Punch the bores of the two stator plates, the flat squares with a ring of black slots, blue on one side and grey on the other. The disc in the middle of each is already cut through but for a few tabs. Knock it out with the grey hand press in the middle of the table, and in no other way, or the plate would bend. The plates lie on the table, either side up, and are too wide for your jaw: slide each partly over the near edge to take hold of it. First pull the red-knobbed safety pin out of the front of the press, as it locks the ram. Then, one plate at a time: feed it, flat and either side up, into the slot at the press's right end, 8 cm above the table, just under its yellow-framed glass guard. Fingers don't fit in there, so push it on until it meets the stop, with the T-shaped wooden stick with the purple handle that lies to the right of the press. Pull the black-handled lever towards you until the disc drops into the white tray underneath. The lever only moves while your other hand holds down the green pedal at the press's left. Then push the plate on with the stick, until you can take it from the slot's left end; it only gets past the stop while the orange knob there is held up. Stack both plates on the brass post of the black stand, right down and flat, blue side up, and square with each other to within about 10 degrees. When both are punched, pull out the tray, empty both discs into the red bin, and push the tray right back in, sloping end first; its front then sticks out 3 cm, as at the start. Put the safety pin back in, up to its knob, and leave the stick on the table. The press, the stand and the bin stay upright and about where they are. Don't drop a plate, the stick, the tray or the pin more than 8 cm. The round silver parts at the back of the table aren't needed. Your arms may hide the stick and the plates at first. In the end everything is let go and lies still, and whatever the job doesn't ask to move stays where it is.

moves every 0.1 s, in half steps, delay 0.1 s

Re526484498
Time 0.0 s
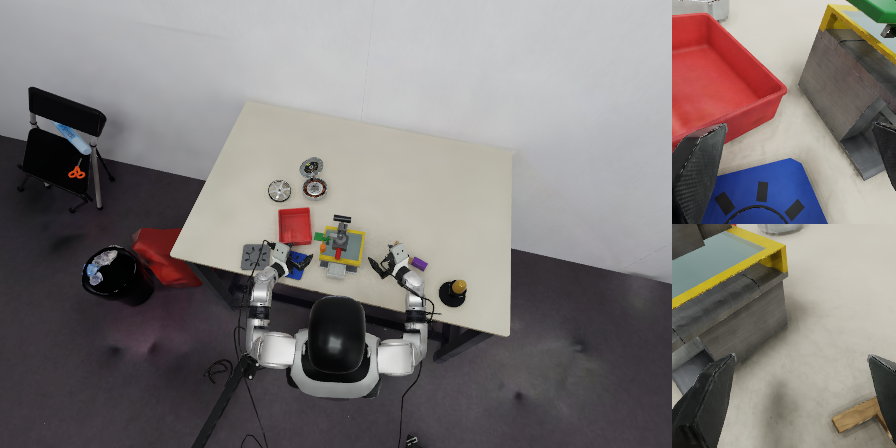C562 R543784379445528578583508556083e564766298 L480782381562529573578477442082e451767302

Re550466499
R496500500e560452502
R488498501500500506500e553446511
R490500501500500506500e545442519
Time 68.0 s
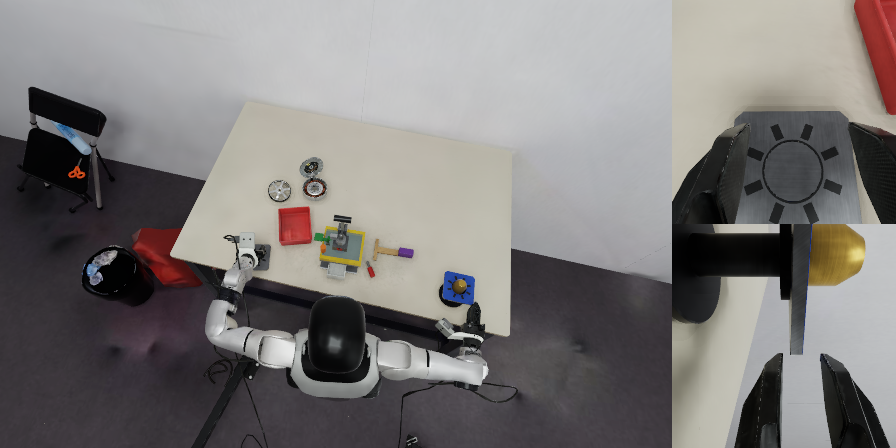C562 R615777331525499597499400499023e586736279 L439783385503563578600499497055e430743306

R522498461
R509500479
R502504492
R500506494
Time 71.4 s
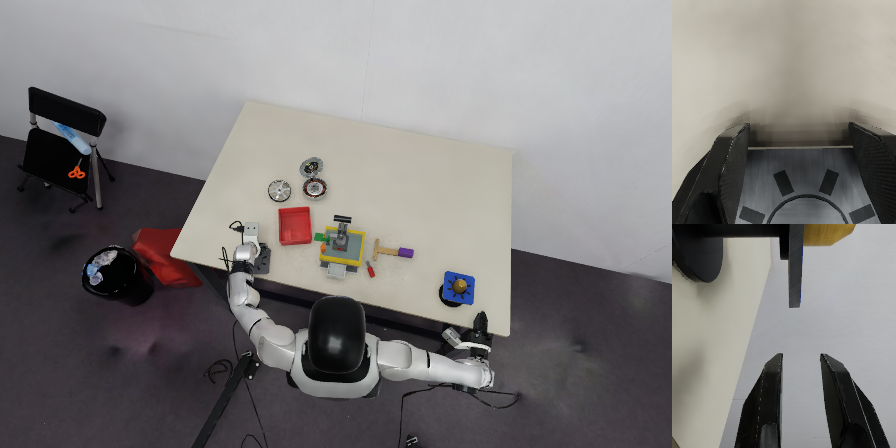C562 R618777325524499597500400499023e585738277 L438796388501585553600500498056e443741324

L503508452484500499500
L503504456488502499500
L504504470492502498500
L507502484
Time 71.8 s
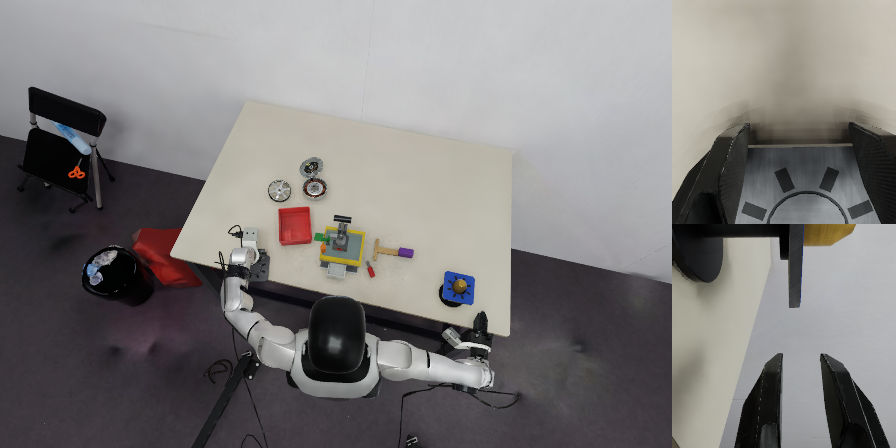C562 R618777325524499597500400499023e585738277 L437796382501588547600500498056e439741321

L505502492
L504500494
L502484502506500498500
L501470512514500499500
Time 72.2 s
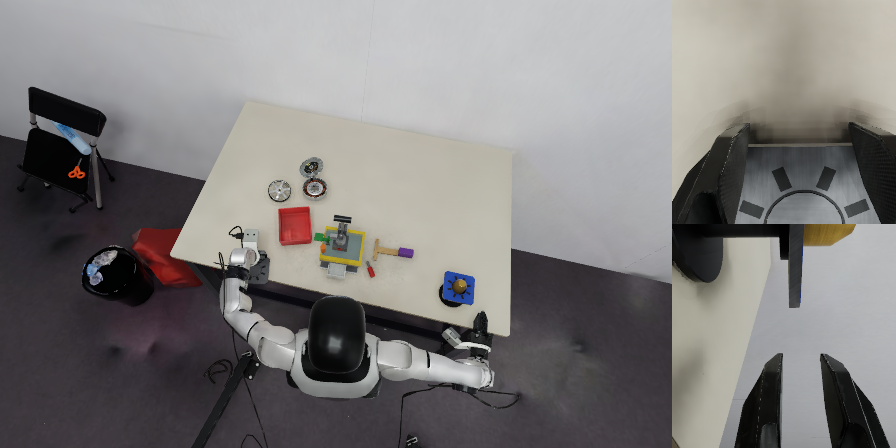C562 R618777325524499597500400499023e585738277 L438796381502589546600500497056e438741319

L501448512530500498500
L505432510544500497500
L509430487554502497500
L518430475564502494500
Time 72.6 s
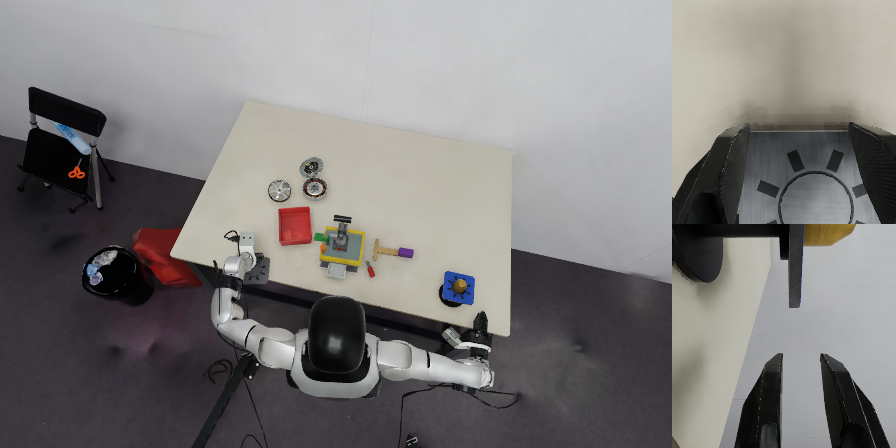C562 R618777325524499597500400499023e585738277 L436791378500580560600501498056e432742311

L519440491548502493500e475508423
L521442519534502494500e494506472
L508458526518500497500
L497482510508500502500
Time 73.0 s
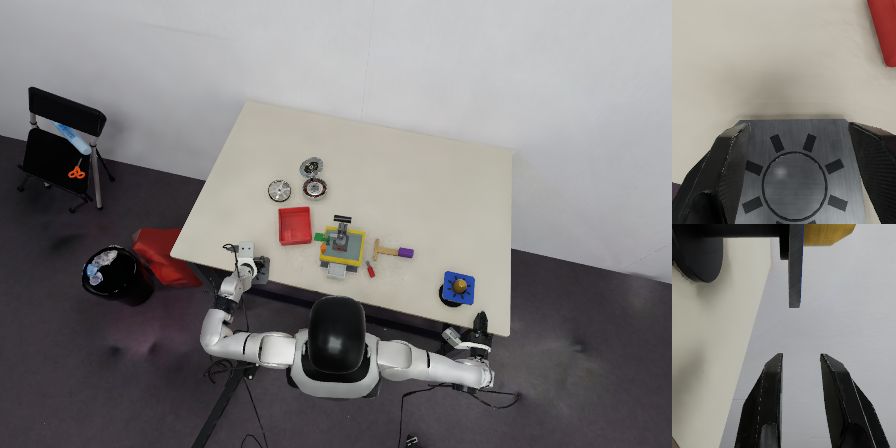C562 R618777325524499597500400499023e585738277 L439785376503567574600498497056e428743300

L496488506
L496490504
L496494502
L496496502
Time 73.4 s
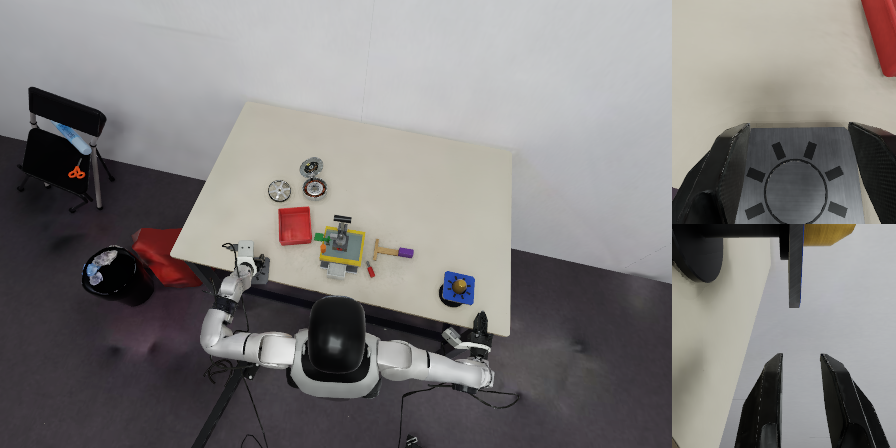C562 R618777325524499597500400499023e585738277 L438784377503566575600498497056e428743300

L498498502
L498498500
hold
hold
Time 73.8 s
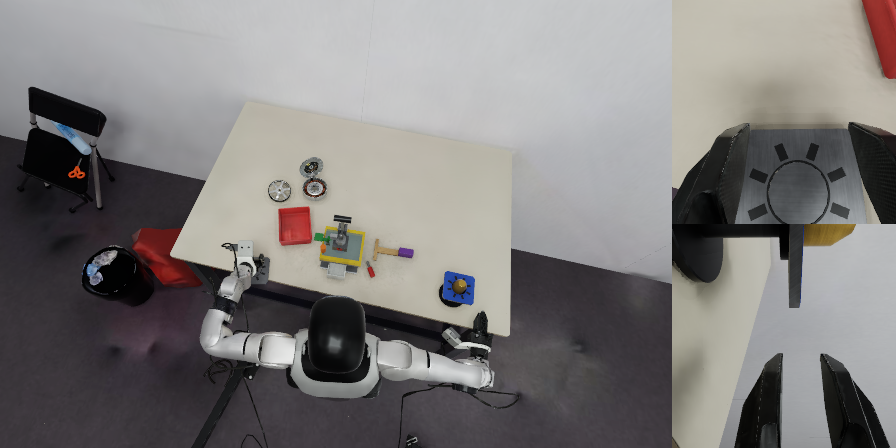C562 R618777325524499597500400499023e585738277 L438783377502566575600499498056e428743299

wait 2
L499500486499492490496
L496498474499484480500
L499490454500472460487
L501482444501462448489
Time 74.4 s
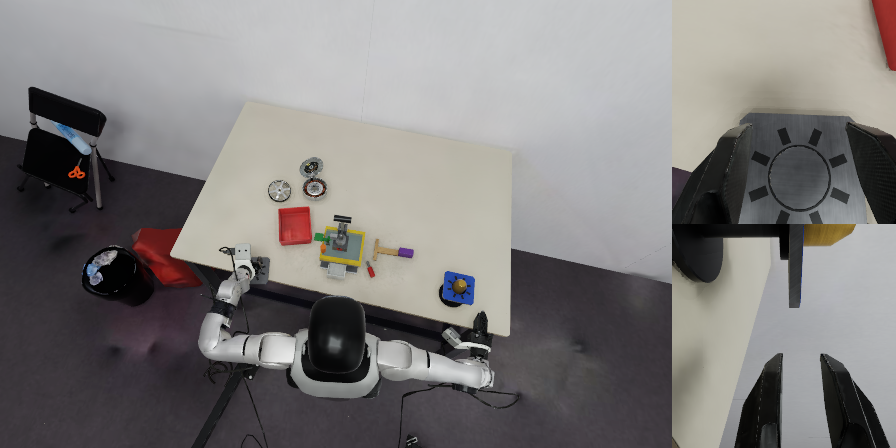C562 R618777325524499597500400499023e585738277 L437785373502567574600492504050e428743295

L502486430508454431487
L501488426517450419492
L500500430529450414500e551562385
L498502440539454415500e574570397
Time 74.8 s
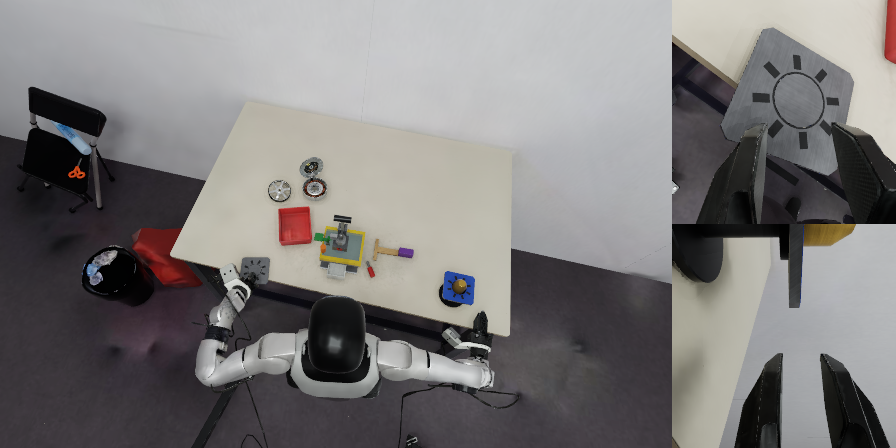C562 R618777325524499597500400499023e585738277 L436787356508561579578446533035e431748278

L497516454545466417500
L496530462545476421500
L499540476549482423500
L505548484549488423500e544554531
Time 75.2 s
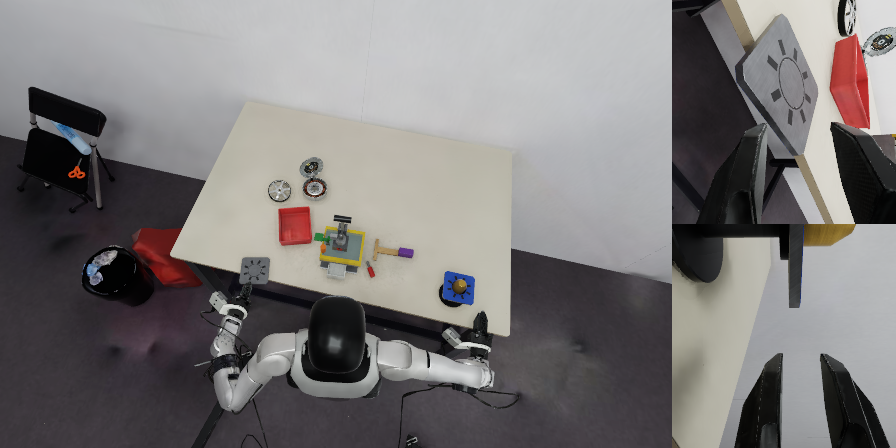C562 R618777325524499597500400499023e585738277 L435789351514526595533408521035e442758269

L511546485540494435500e533548546
L509544481531496446500
L507530482514498469500
L509524485503500484500
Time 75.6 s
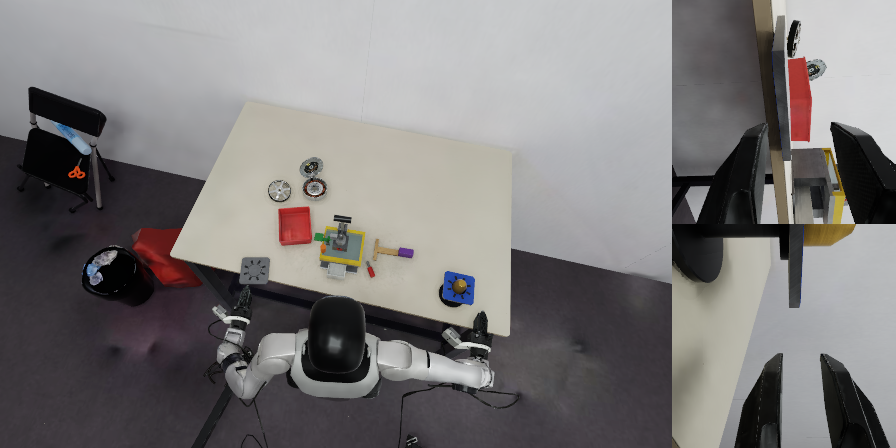C562 R618777325524499597500400499023e585738277 L435794351513498599502400498035e446765275

L515514487498504492500
L515510491496504494500
L516510493496504496500
L514508495498504496500
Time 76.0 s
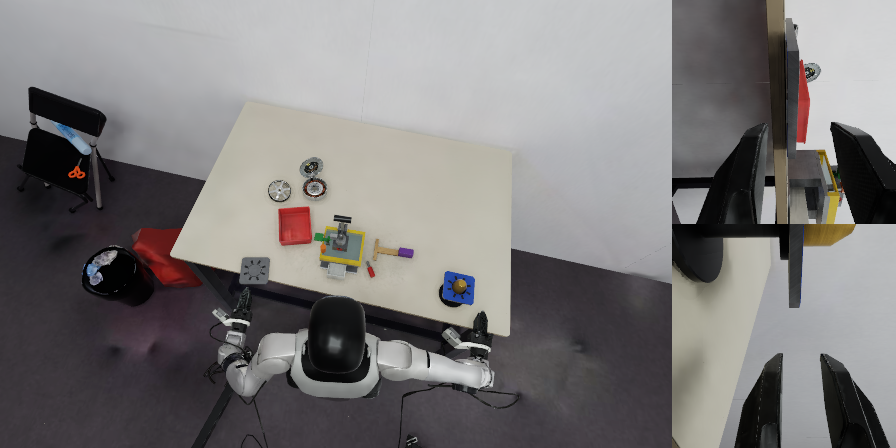C562 R618777325524499597500400499024e585738277 L435794350514498599501400498035e446765276

L512506497
L506504496
L502502496
hold
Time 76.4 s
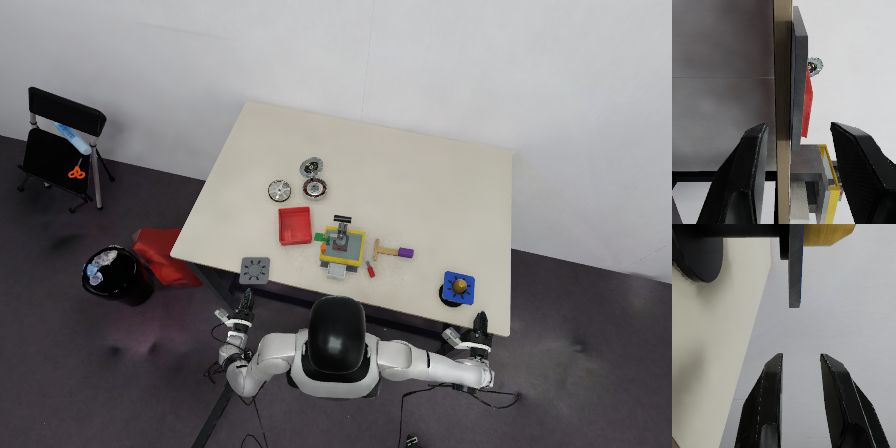C562 R618777325524499597500400499024e585738277 L437795350515499599499400499035e447765276

hold
L503498518
L506498536
L507502548
L505504548
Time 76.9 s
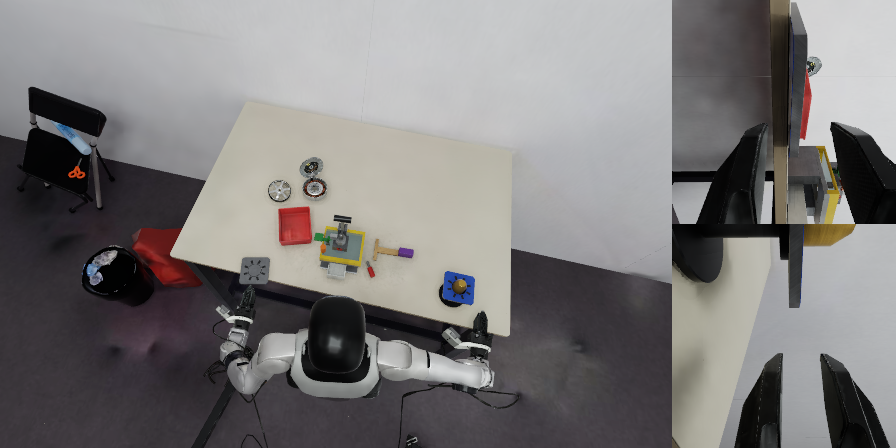C562 R618777325524499597500400499024e585738277 L438795355516498599499400498035e447766279

L502504538
L502504530
L501504516e511508515
L500504508e510506507
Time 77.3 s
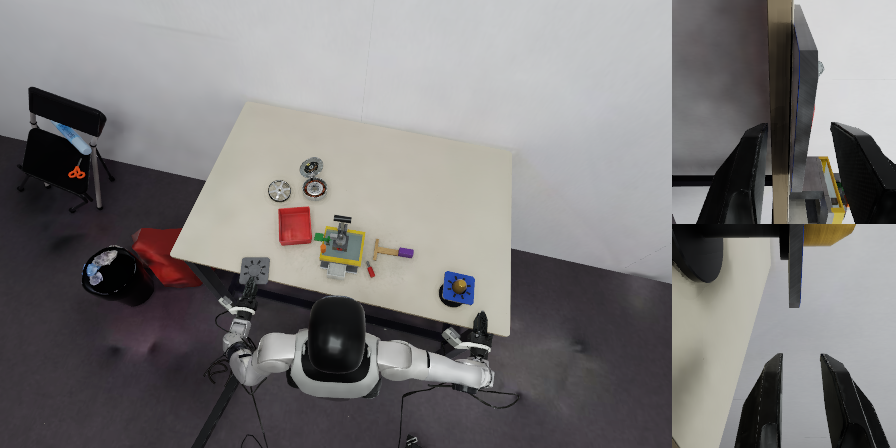C562 R618777325524499597500400499024e585738277 L439794361515498599498400498035e447767283

L498504502498500502465
L496502502498500504465
L498500502498500502480
L500502502498500502495
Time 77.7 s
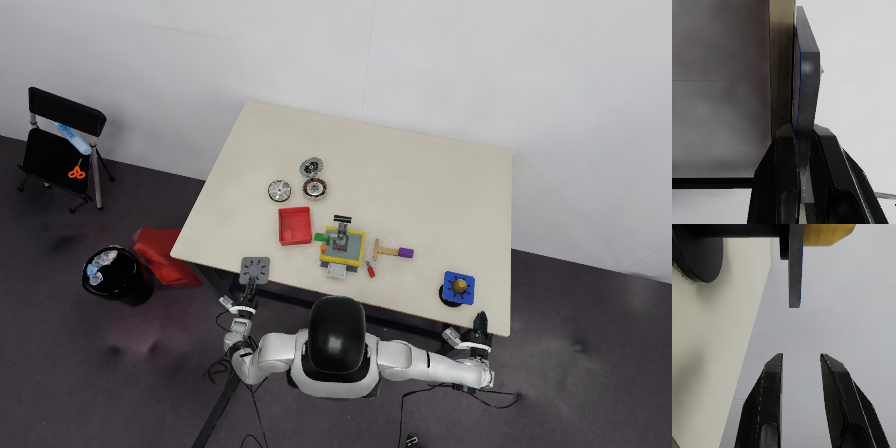C562 R618777325524499597500400499024e585738277 L439795361515498599498400498007e448768284

L500502502498500502495
L500502500498500502495
R488498503500496500500 L500476498
R476498503500490500500 L500450496
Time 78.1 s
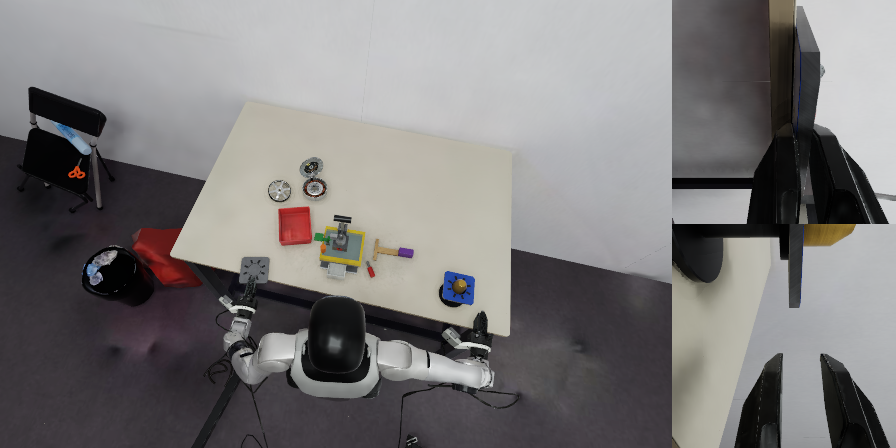C562 R618777325524499597500400499024e585737277 L439795361515500599500400500007e449768282

R470496506498486500500 L506428496507500518495
R470494506498486500500 L512412499516500537495
R462490508500484500500e501482490 L520424505524500563495e528506470
R453488511500480500500e501480490 L522448507523500581495e531508478
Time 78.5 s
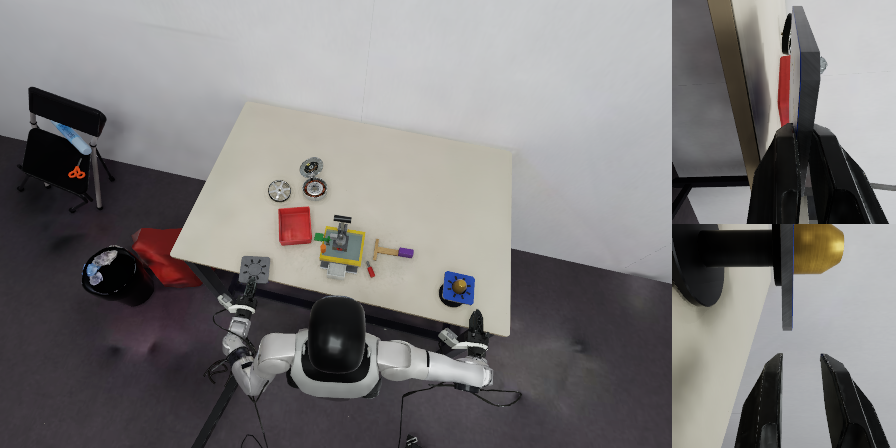C562 R612776326516501599500400501024e585734277 L441786359515502599518402499007e451768276

R445480519502476500506 L524466505522500591495
R439476526504472500506 L522466503522500595495
R437480518502472500505 L530468504522502593495
R435482516502474500500 L530468504524502593495
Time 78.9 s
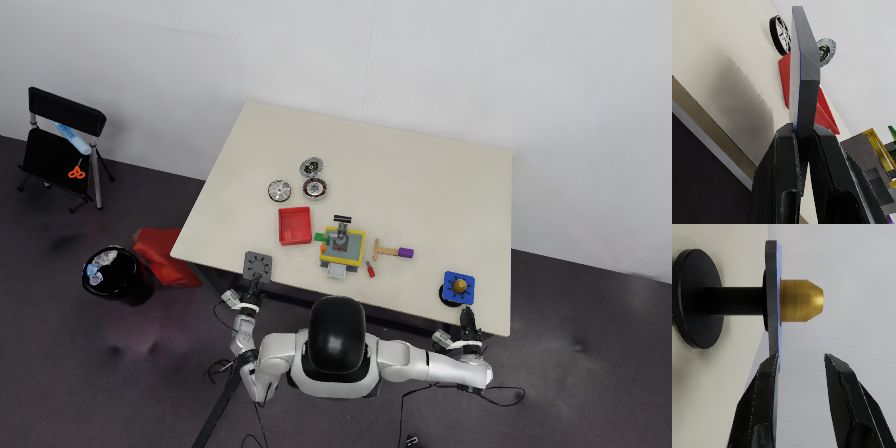C562 R604773328503500600500400500029e586730277 L444784359514502599561421493007e455768273

R433480516502474500500 L530470502524504593495
R431480516502476500500 L532472502522504593495
R429480516502476502500 L534472502522504593495
R429480516502478502500 L534472502522504593495
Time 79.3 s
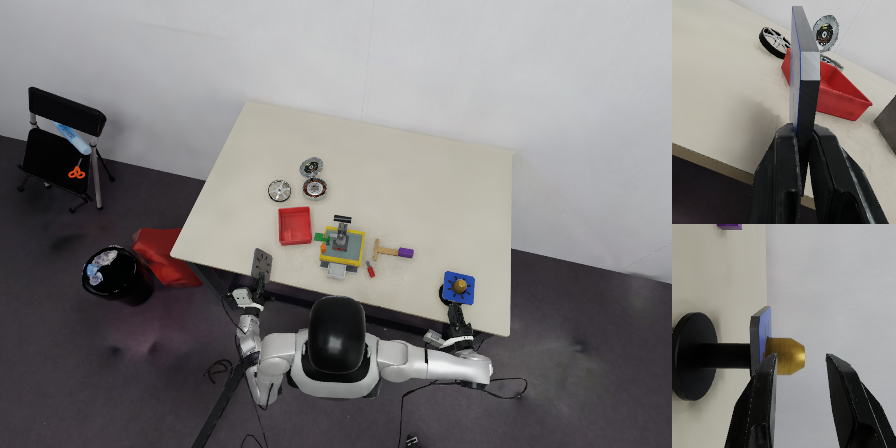C562 R593770331487500599500400500031e586725278 L447782359514501599593465487007e458768271

R429480516502478502500 L534474500520504593495
R429480516500480500500 L536476500520504593495
R429480516500480500500 L538478500520504593495
R429480516500480502500 L540476500520506591495
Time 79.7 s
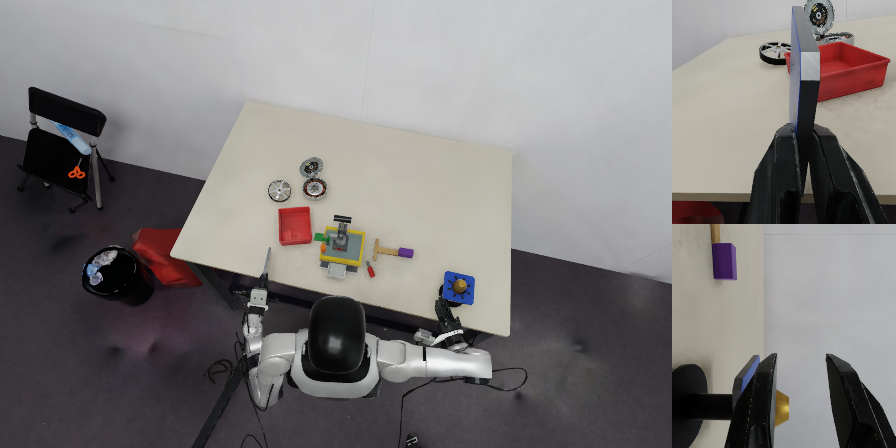C562 R580765334474501596499400500031e585720281 L451779359514501599595528486007e459768270

R429480516502480502500 L548474497520506591495
R429478516502480502500 L556468499522508591495
R427476517502480502500 L582448497525516589495
R427476517502480502500 L606436496525522585495
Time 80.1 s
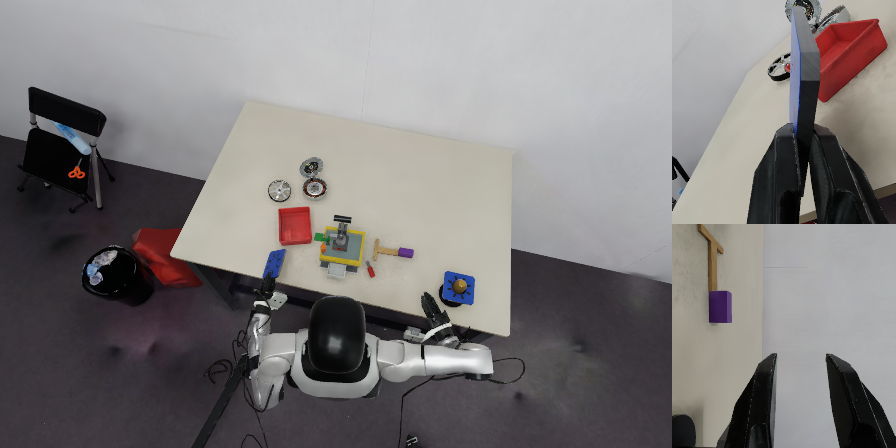C562 R570763336464501593499400501031e585717282 L457777359517501599570571488007e460768269

R427474517502476502500 L626420494527528577495
R427474517502474502500 L634412496526530569495
R425474517502470502500 L642412493526540561495
R425474517502470504500 L644412491526546557495
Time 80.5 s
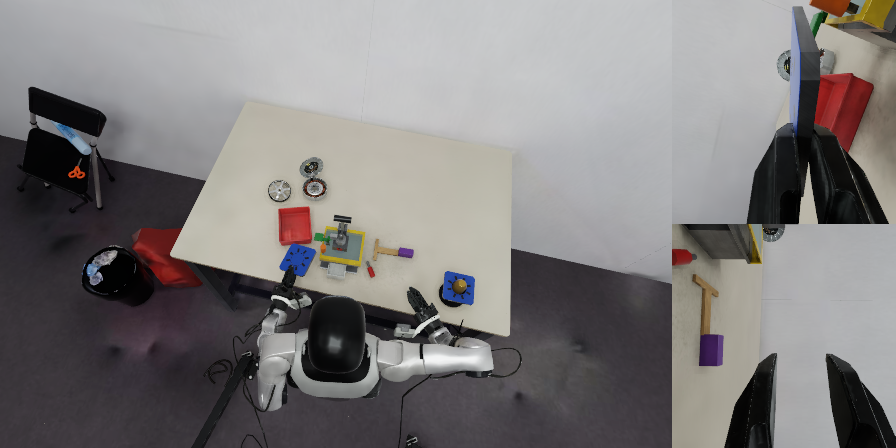C562 R559759339452501588499400501031e584714284 L477764359533499594528596491007e462768269

R427474515502468502500 L635432486523564541495
R429474512502468502500 L623450482518578529495
R434476510502468504500 L605474482507590512495
R440476510504470504500 L589488481498592500495
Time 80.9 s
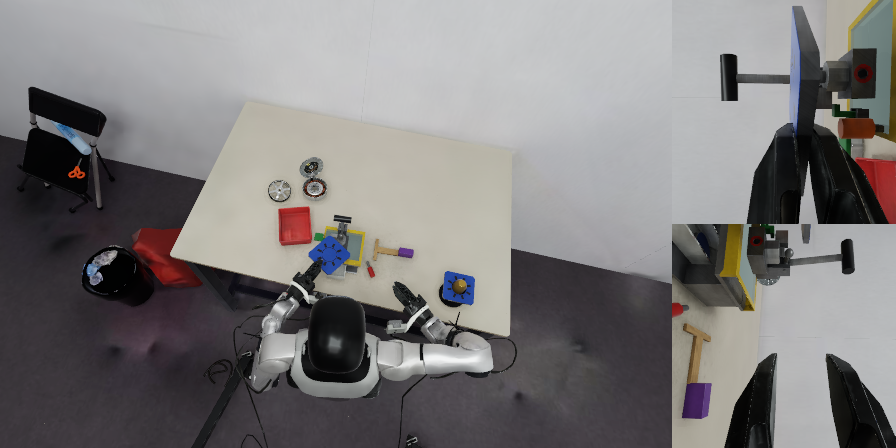C562 R546755341436501577499400501031e584715284 L502752358573501569497600502007e454769285

R446478509504470502500 L567498482494580494495
R448478509504472502500 L553498483494568492495
R464482506502480502500 L531496486493540490495
R480486501502490502500 L515494489496520492495
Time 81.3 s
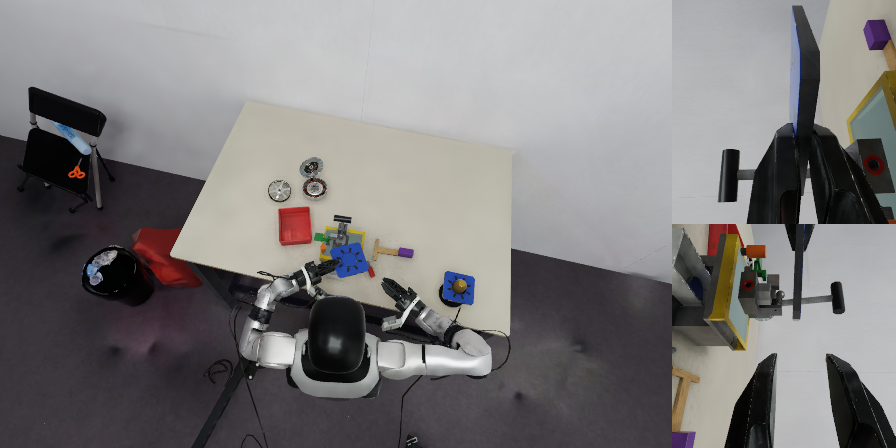C562 R539753343426500567500400500031e585718284 L511753357593503537496600501007e447765301

R492490500 L506490494498506492495
R492490502 L504486496500504494495
R492490500 L502484498502502494495
R492490500 L502484498502502494495
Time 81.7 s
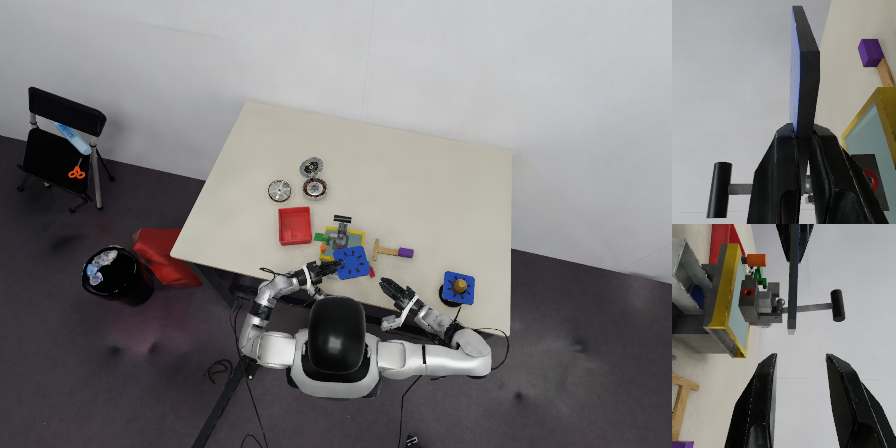C562 R538753343424501565500400501031e585719284 L512753356594503533498600499007e447765303

R494490500 L502488498
R496492502 L502490500
R498496502 L502494500
L500496500
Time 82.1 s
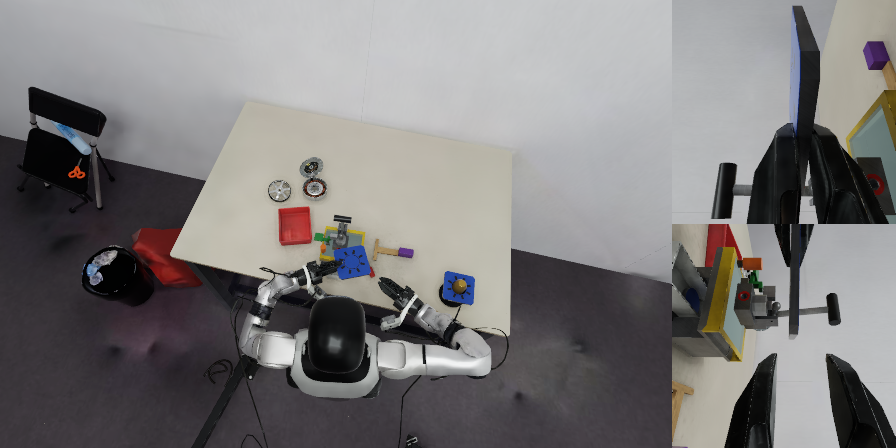C562 R538752343424500564500400499031e585719284 L512752356595501532499600499007e447765303

hold
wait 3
R485500511
R469500524
R456498535
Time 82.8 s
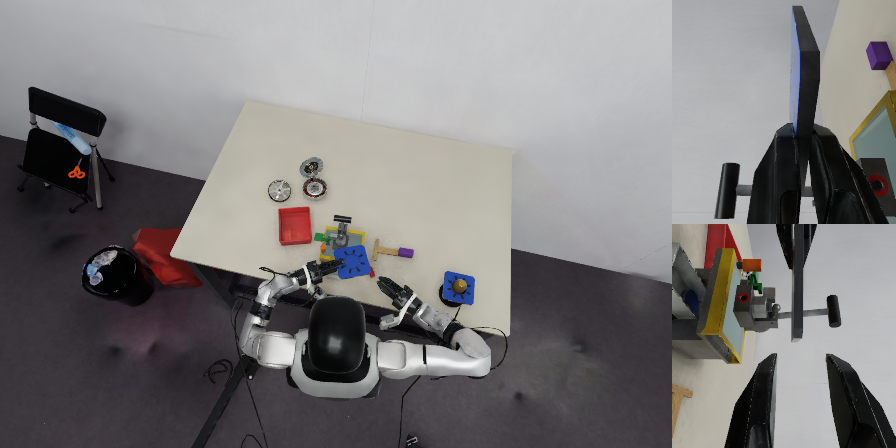C562 R535752344423499564500400499031e586723284 L512752356595500532500600500007e447765303

R452500541
R462502532
R473504524498504498500
R489506511
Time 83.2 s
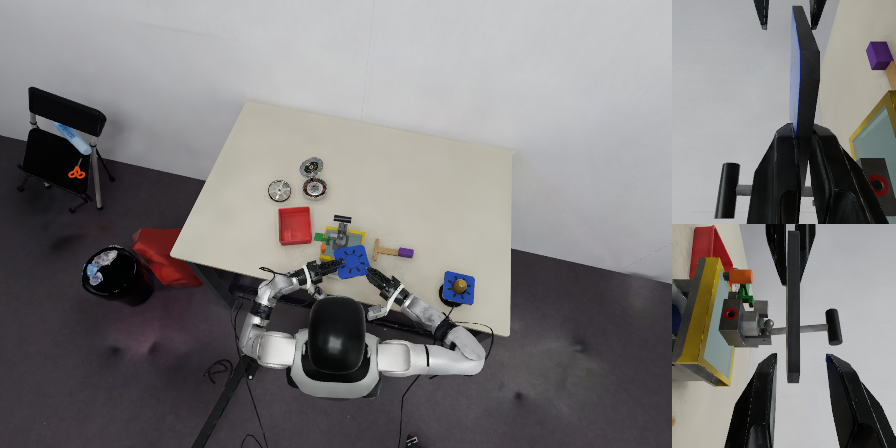C562 R527752350423499564500400498031e586732286 L512752356595500532500600500007e447765303

R494502504
R498502500498502500469
R498500500500500500469
R498498500500500502483
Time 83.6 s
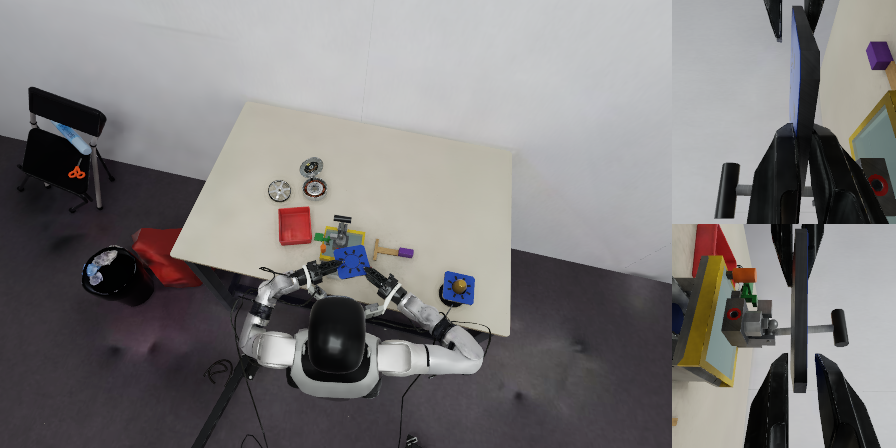C562 R527752351424500565499400499012e586734287 L512752356595500532500600500007e447765303

R500498500500500502494
R500498502500500502494
R500498500500500502494
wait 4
L502500500500500500525
L502500500500500500525
L500502500500500500517
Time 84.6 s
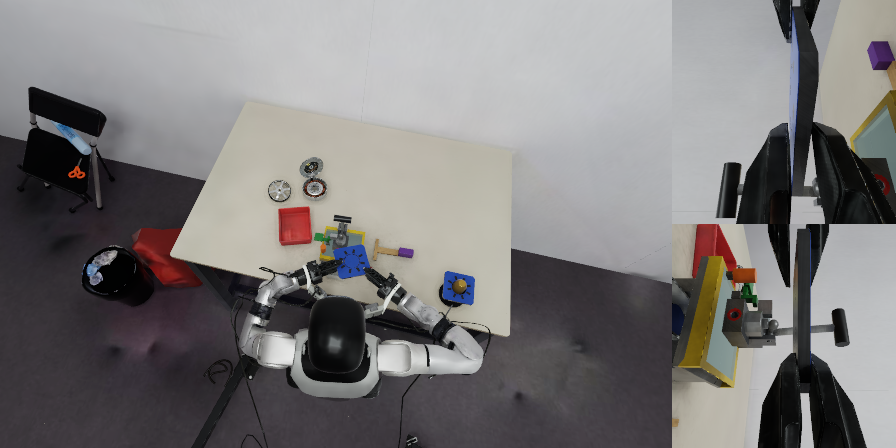C562 R527752351424499565500400499007e586734287 L512751356595500532500600500020e447765303

hold
hold
hold
hold
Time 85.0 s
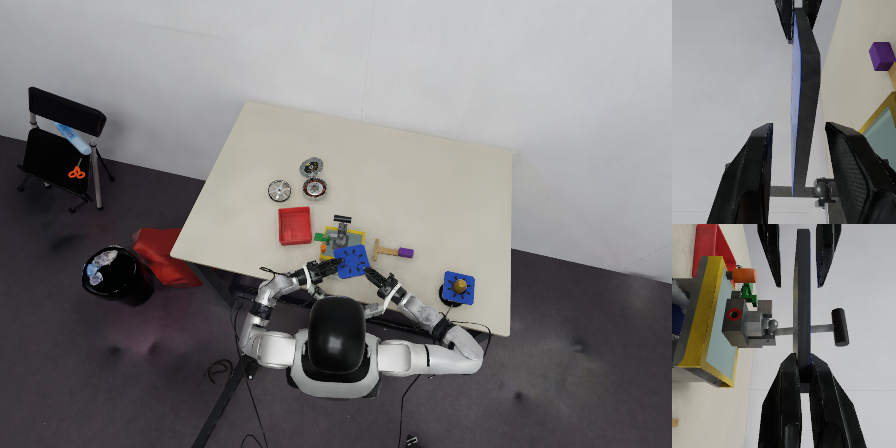C562 R527752351424499565500400499007e586734287 L512751355595499532501600500029e447764303

R523500509 L476504493
R545500517502502500494 L453504485
R572524532500528500494 L443500487475498491500
R585542541502550500494 L450492495455498479500
R599568548502554500494 L468492508428496466490
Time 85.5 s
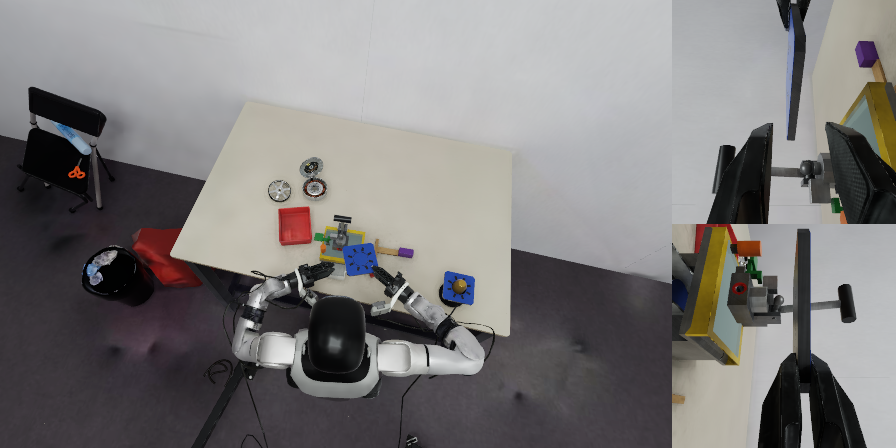C562 R537757355433500574501400501007e586735286 L504753353595501532503599488029e442763299

R605580552504542498494 L481496519411494459490
R603588546502526496494 L491500523401494456489
R593584540500514496494 L493500520399496456493
R556562529500504496494 L493502520399496456492
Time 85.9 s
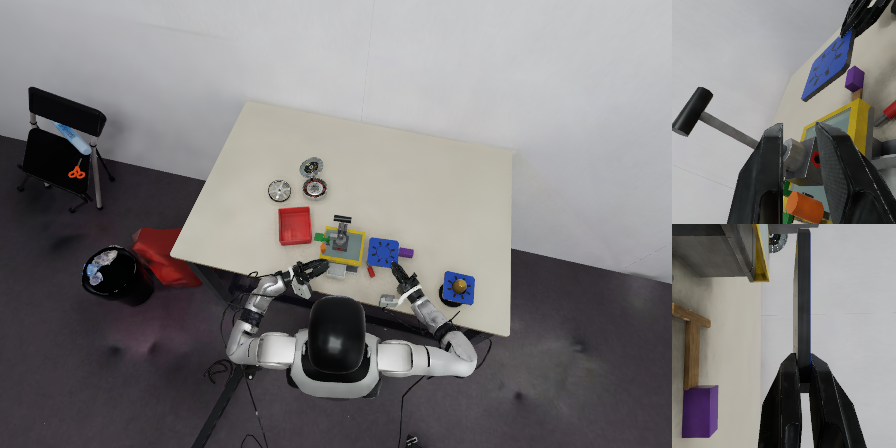C562 R554770364451497587502400498007e584743287 L501753357593497538527575439015e440761297

R525548518 L493504520399496458494
R485524511 L493508524397496458494
R463510510 L492510531397494460500
R468502508 L482512559398486464495
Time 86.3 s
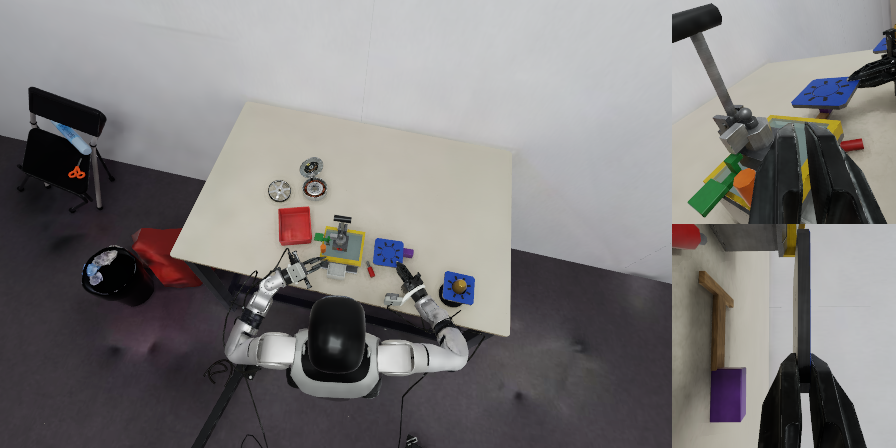C562 R556776366451499587501400499007e582748290 L500754361591498542542525413004e440760299

R482500505 L471518586398480468500
R496500502 L462530606403466492500
R496500502 L457542613407460514500
R496500502 L463540582428466532500
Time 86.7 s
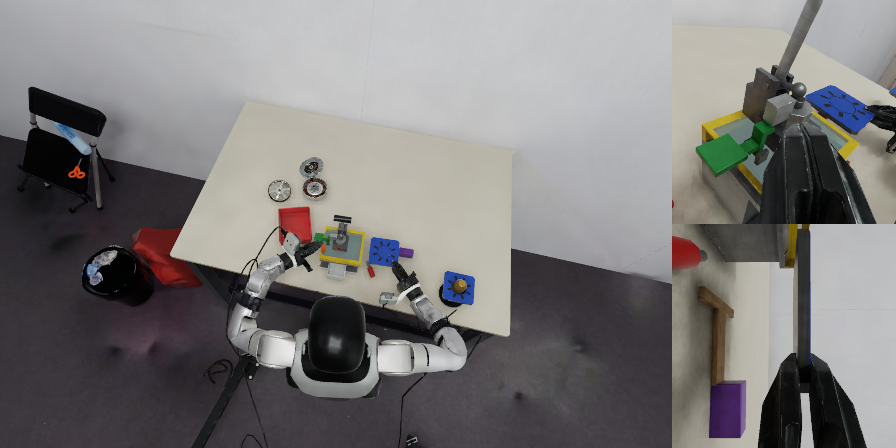C562 R553776367451499587501400499007e582749291 L496757379581519555558467426000e442755311

L469538554444472539500
L481530521468484528500
L488516507485492513500
L494506500494498502500
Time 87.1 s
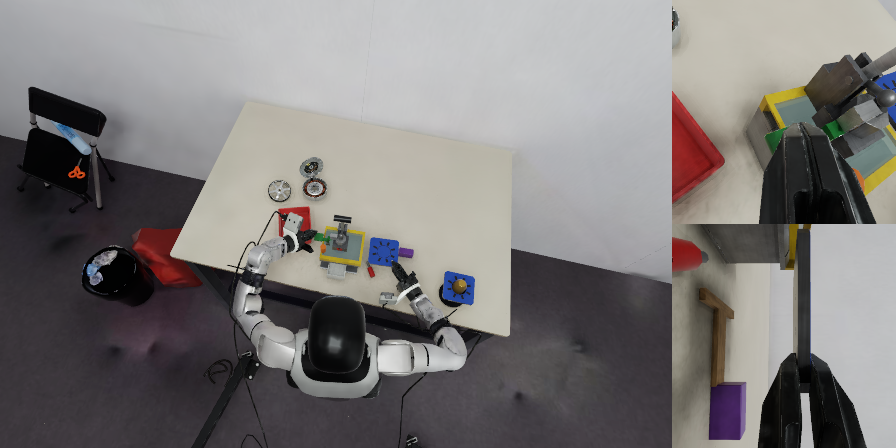C562 R553776367450499587500400499007e581749291 L492761386569544557572463442000e445748322

hold
L500494502
L500490502
L500492502
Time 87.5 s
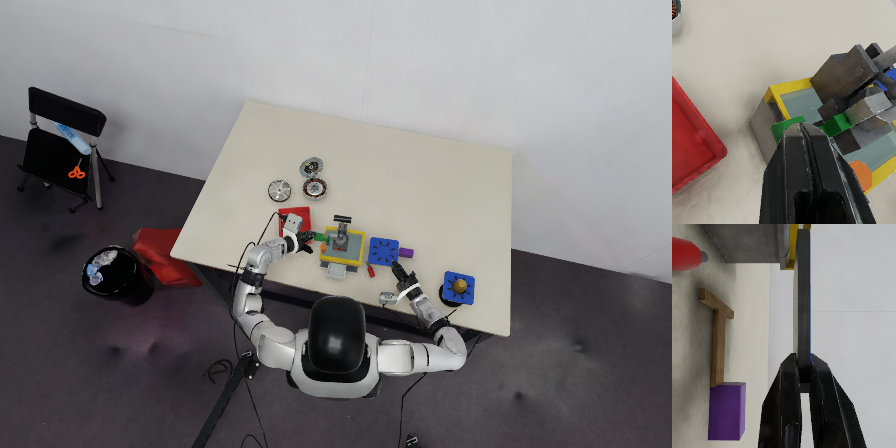C562 R553776367450499587500400499007e581749291 L492762386568546557573462443000e445748322

L500494502
L498494502
hold
hold
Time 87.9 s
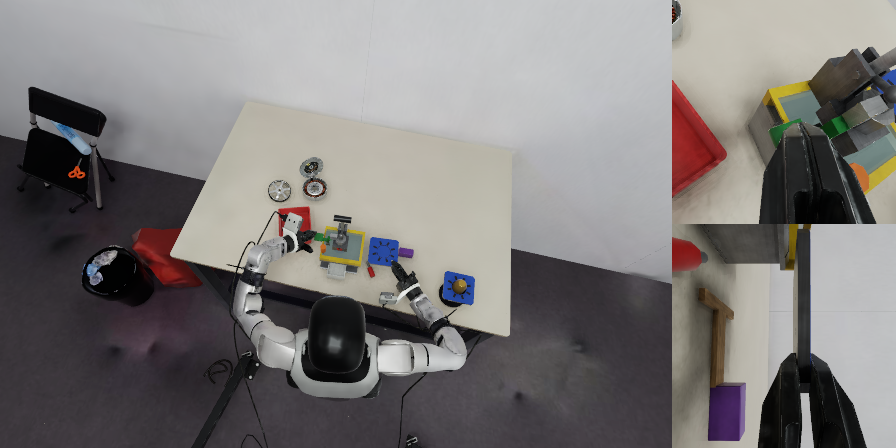C562 R553776367450499587500400499007e581749291 L492761386569546557573462443000e445748322

hold
hold
R490500501
R482502501
R476502501
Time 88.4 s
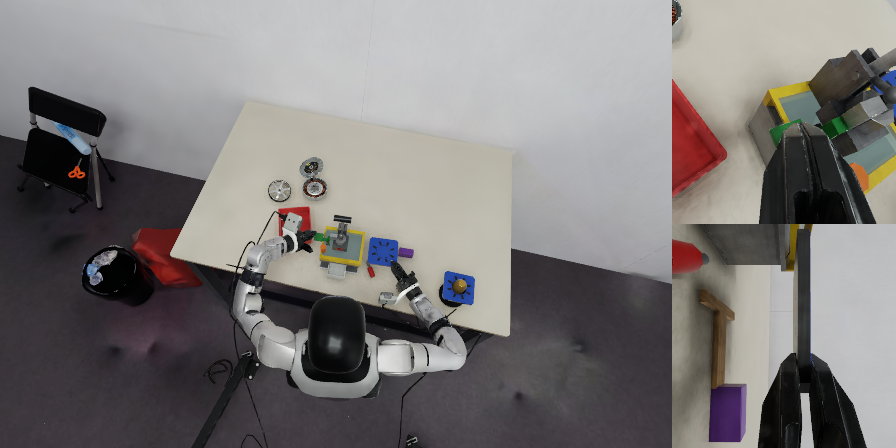C562 R552776367450499587500400499007e581749291 L492761386568546557573462443000e445748322

R478504499498498500494
R482504501
R484502501
R484500503
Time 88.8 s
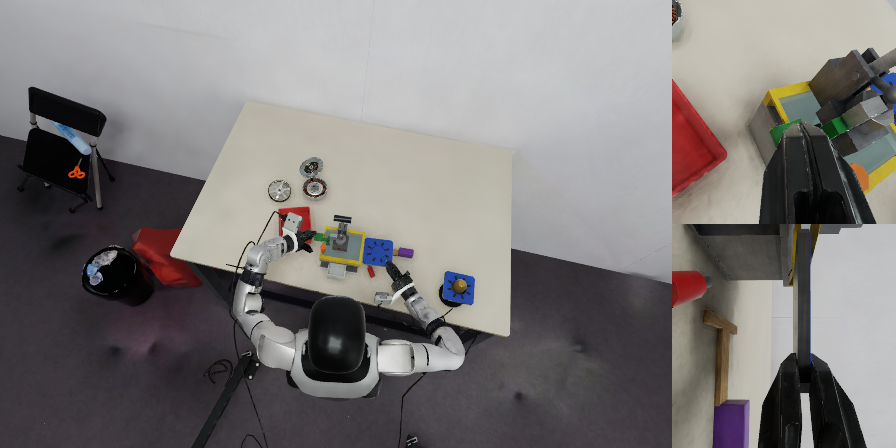C562 R548777367449500586500400500007e581750291 L492761386568546557573462443000e445748322

R484498501
R488498501
R494498500
hold
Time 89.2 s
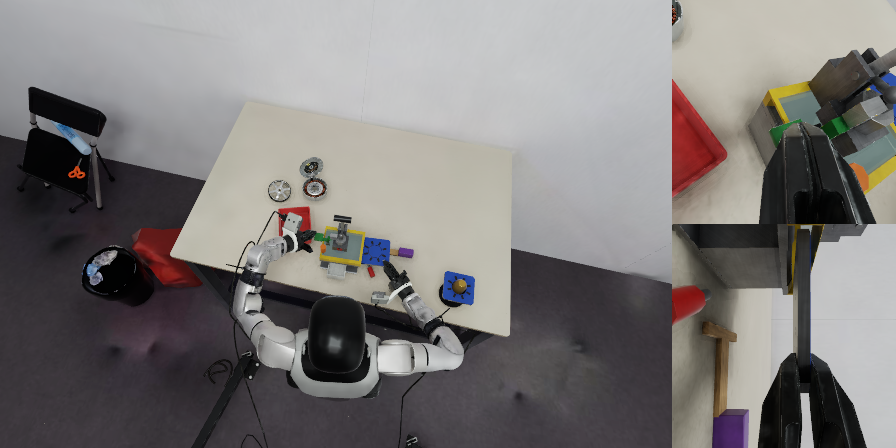C562 R546777368449500586500400500007e580751291 L492761386568546557573462443000e445748322

hold
hold
R492498500
R484498503
R478498503
